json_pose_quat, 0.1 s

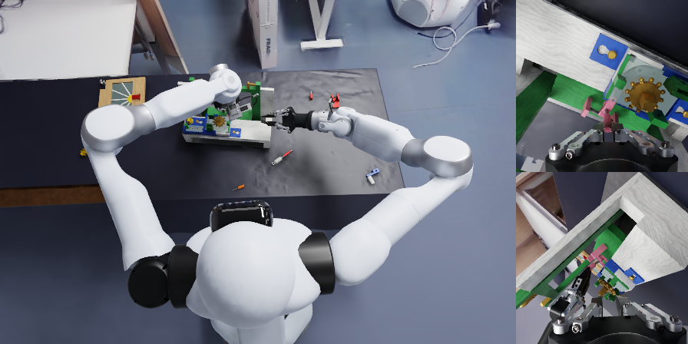R 532 -79 170, 30 89 -33, -73 0 -68, 19. L 617 52 135, 33 7 -94, -27 96 -3, 10. Camera -28 -21 1167, 34 -2 -94, -9 -100 -1
{"right": {"position": [0.532, -0.079, 0.170], "rotation": [0.566, -0.697, 0.422, 0.124], "gripper": 0.019}, "left": {"position": [0.617, 0.052, 0.135], "rotation": [0.172, -0.139, 0.975, 0.009], "gripper": 0.010}}

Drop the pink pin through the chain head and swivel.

{"left": {"position": [0.614, 0.052, 0.134], "rotation": [0.185, -0.138, 0.973, 0.016], "gripper": 0.000}}
